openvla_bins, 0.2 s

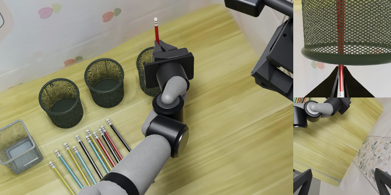R 178 -58 536, -11 14 98, 52 -84 18, 89. L 26 -113 871, -23 -70 68, -97 21 -11, 7. Camera 872, 0 -43 -90

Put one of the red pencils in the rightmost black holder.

128 128 128 128 128 128 254 129 131 131 128 128 128 0
